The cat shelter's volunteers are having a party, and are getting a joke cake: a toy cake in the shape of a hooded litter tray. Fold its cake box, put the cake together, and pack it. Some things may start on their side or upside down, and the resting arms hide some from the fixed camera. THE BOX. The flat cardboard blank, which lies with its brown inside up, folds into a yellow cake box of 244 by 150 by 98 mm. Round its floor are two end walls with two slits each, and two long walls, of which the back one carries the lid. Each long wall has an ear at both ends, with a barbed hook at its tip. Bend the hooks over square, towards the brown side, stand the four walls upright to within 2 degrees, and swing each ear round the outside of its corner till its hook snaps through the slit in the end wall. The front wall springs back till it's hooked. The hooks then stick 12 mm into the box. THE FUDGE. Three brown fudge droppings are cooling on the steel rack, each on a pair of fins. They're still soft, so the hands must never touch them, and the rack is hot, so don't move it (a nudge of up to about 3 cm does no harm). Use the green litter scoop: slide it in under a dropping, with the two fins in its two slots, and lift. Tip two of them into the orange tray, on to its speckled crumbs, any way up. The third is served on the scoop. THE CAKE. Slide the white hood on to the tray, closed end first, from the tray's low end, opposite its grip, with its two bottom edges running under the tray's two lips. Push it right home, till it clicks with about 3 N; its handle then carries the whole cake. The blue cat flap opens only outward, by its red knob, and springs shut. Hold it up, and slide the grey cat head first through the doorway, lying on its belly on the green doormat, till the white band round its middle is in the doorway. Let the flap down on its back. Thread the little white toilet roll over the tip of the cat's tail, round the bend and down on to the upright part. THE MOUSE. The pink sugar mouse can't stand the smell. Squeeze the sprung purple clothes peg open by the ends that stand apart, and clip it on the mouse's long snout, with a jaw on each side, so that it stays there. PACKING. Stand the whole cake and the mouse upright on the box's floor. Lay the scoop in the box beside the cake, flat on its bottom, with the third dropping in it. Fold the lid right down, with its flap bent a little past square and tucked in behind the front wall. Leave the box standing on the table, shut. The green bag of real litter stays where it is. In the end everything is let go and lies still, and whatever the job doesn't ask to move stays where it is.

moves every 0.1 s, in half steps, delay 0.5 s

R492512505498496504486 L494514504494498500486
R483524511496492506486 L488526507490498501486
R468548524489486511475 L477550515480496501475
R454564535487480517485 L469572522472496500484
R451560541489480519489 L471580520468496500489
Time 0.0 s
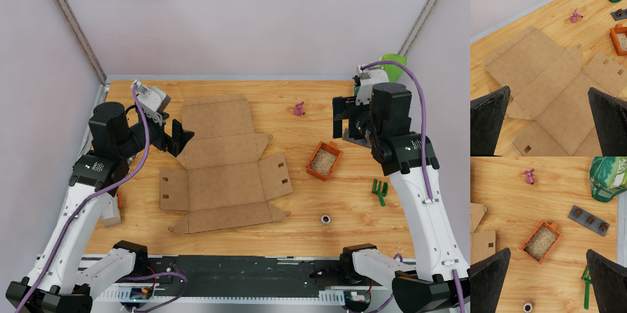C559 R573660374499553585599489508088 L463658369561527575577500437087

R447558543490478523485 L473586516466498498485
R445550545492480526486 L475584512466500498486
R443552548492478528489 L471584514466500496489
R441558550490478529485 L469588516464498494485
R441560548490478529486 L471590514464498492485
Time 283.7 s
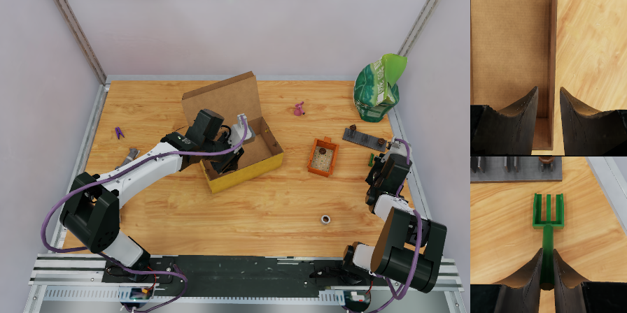C559 R614726371534552578591501459012 L498706365566571526542495409023

R499486512506494498490
R499486512506494498490
R499488512506494498490
R499488510506494498490
R499488510506494498490
R499488510506494498490
R499488510506494498490
R499488510506494498490
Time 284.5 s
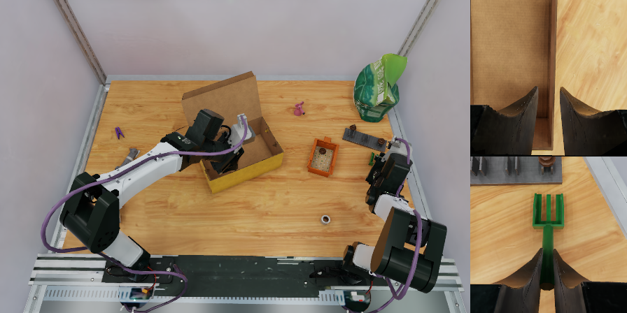C559 R614726371534551579591501459012 L498706365566571526542495409023

R499490510506494498490
R499492508
R500494506
hold
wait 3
R502500502
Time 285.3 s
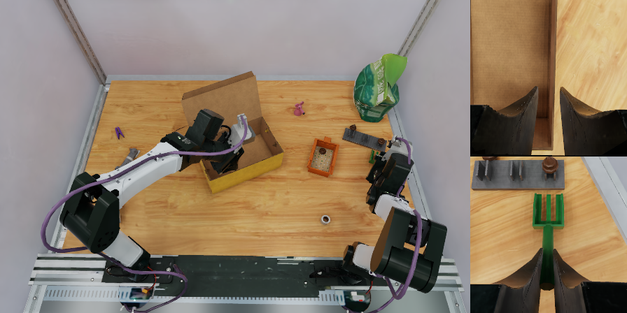C559 R614724373533549581592501462012 L498706365566571526542495409023

R504500504
R505500508
R505498512
R507498514
R507496516
R509496517
R509496517502500496490
R507496512
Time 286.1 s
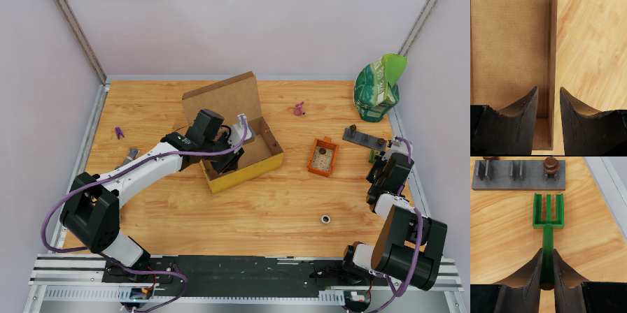C559 R614725373532549581593501462012 L498706365566571526542495409023

R505498510
R504496506
R502494506
R502494504
R502496502
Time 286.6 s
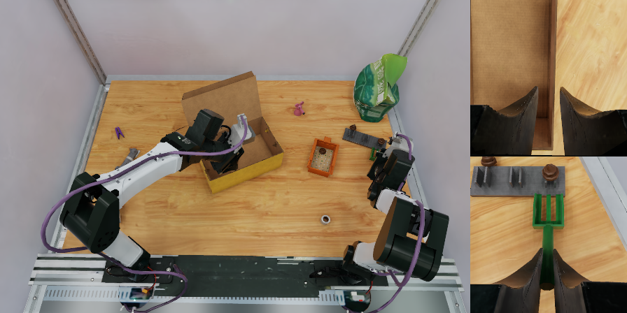C559 R615725376532549581593501462012 L498706365566571526542495409023

R500496502
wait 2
R502498502
R502498502
R504498504
R506496504
R508498507
R507498509
R509500509
R507500510
R507498510
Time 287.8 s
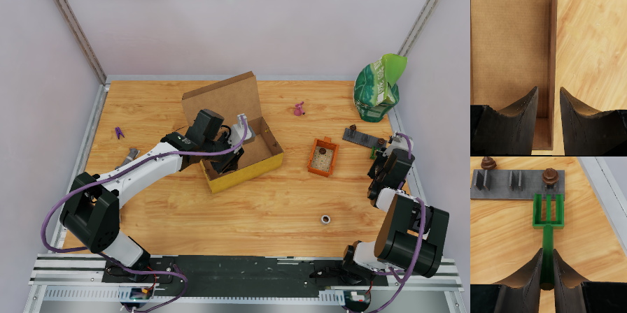C559 R616725377533548581593501463012 L498706365566571526542495409023

R507496512
R505498508
R506498506
R502500504
hold
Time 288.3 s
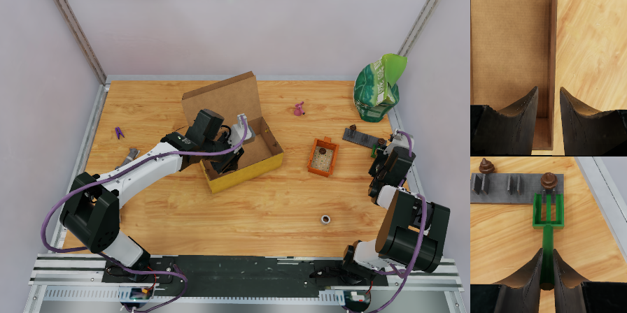C559 R617725379533548581593500462012 L498706365566571526542495409023

hold
hold
hold
hold
hold
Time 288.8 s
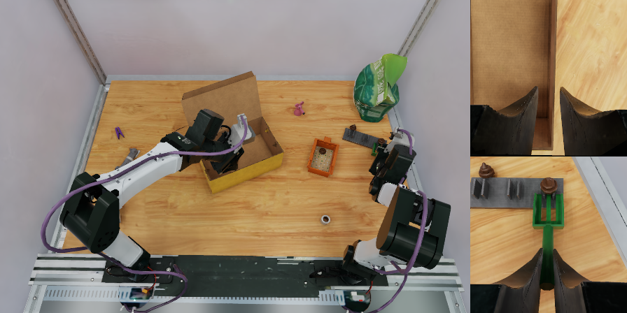C559 R618725380533548581593500462012 L498706365566571526542495409023

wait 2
R502500502
R504500504
R505500508
R507500512
R507500514
R509498517
R507498516
R507498516
R505496512
R503496510
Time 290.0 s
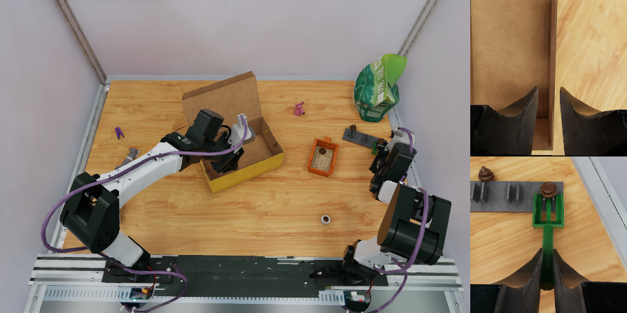C559 R618725382533548581593500462013 L498706365566571526542495409023

R502494504
R500494500
R498492496
R496490494
R497484492
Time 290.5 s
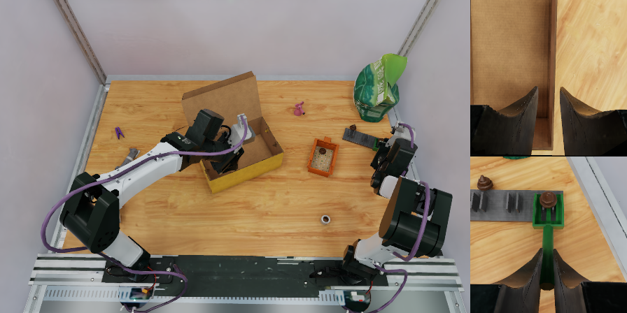C559 R620724385533548582593500462013 L498706365566571526542495409023

R497478490
R495472488504500500490
R495470486508500497490
R493476484510500497490
R491486479512500497490
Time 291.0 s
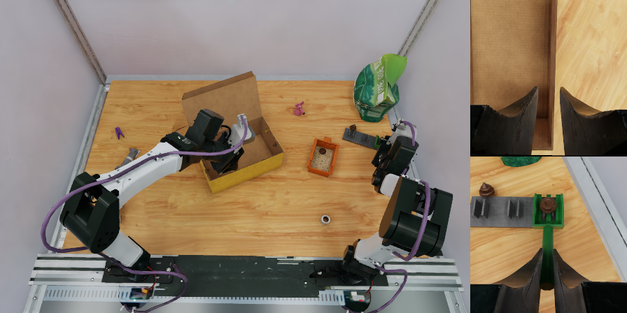C559 R620722386533547582593500462013 L498706365566571526542495409023

R491498479508500499490
R493504482
R495500488
R497500488
R495502488
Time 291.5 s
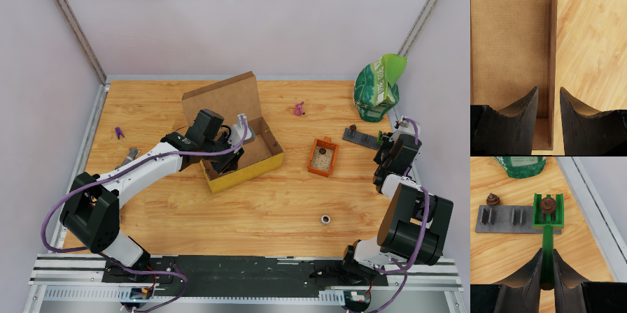C559 R620717386534543584593500462013 L498706365566571526542495409023

R495504486
R495504486
R495504486
R495504486
R495504486
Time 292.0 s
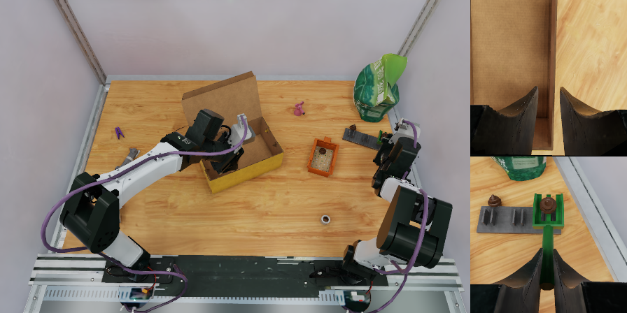C559 R620717386534540585593500463013 L498706365566571526542495409023

R495504486
R495504488
R497504492
R498502498
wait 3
R496492496504500498490
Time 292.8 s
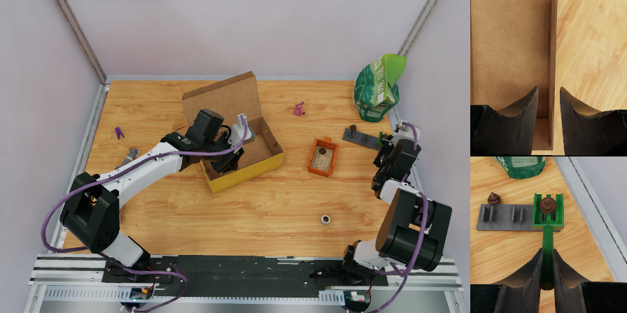C559 R620717384535540585593500462013 L498706365566571526542495409023

R495484492510500495490
R483480487510500497490
R475476486506500496490
R453472483
R431474476498500502490
R432496472492500505490
R432512462486504507490
R435526456482508507490
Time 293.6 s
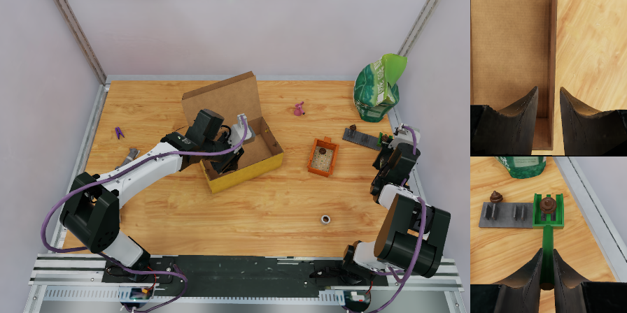C559 R619715382535537586593500463013 L498706365566571526542495409023

R435536452477508509490
R427530451480506507490
R433530450480510507490
R441536450480512505490
R437540448478510505490
